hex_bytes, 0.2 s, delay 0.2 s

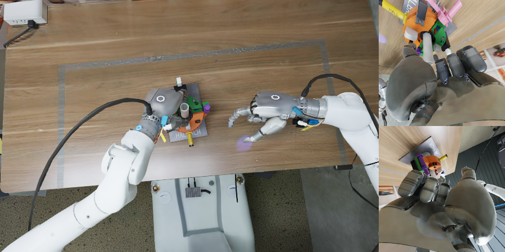R 143 679 92, -57 68 -46, 68 7 -73, 45, tips -59 -133 237, -57 -188 236, -27 -142 136, -6 -143 132, 16 -145 128. L -19 725 162, 24 97 1, -8 1 100, 57, tips -55 136 229, -54 204 229, -21 153 128, -1 156 123, 20 157 118. Camera 888, 0 99 16, 100 0 0

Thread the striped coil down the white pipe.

80080080080080080080780080080080080080080080080080080080080080080090D7B57038017FE7FF5D8800800800800800800800800800800800800800800800
